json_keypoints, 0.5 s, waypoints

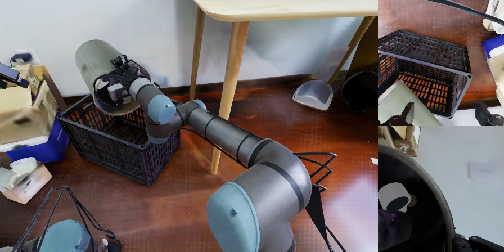R 488 413 534, 59 80 13, -8 -10 99, 5. L 284 636 525, 52 -13 -84, -2 99 -17, 88. Camera -109 -14 850, 72 18 -67, 25 -97 0
{"right": {"points": [417.5, 317.0, 518.7, 489.3, 413.9, 521.4, 487.4, 411.4, 546.2]}, "left": {"points": [221.8, 651.7, 625.8, 283.1, 689.2, 515.7, 285.5, 583.1, 533.5]}}

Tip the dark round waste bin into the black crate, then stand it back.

{"right": {"points": [386.4, 275.1, 501.1, 453.9, 364.8, 544.6, 448.6, 357.7, 562.9]}, "left": {"points": [222.0, 651.7, 625.9, 283.2, 689.2, 515.8, 285.7, 583.1, 533.5]}}
